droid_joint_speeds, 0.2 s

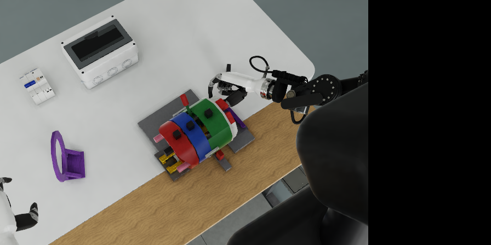R joints 52 -31 -7 70 -35 -23 9, 465 -116 109, -4 98 -19, 97 8 23, 10, tips -109 120 150, -122 157 165, -106 114 121, -122 112 104, -143 110 95. L joints -28 80 -20 -98 64 35 -6, 415 408 290, 47 -65 -60, 88 24 42, 65, tips 47 98 186, 49 194 195, 52 125 145, 71 130 131, 93 133 126. Camera 27 244 1173, 36 -22 -91, -52 -85 0

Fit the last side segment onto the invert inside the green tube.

[0.02, 0.07, 0.00, 0.02, -0.01, -0.06, -0.07, 1.00, 0.000, 0.000, 0.000, 0.000, 0.000, 0.000, 0.000, 0.000, 0.000, 0.000, 0.000, 0.000, 0.000, 0.000, 0.000, 0.00, 0.00, 0.00, 0.00, 0.00, 0.00, 0.00, 0.27, 0.000, 0.000, 0.000, 0.000, 0.000, 0.000, 0.000, 0.000, 0.000, 0.000, 0.000, 0.000, 0.000, 0.000, 0.000]
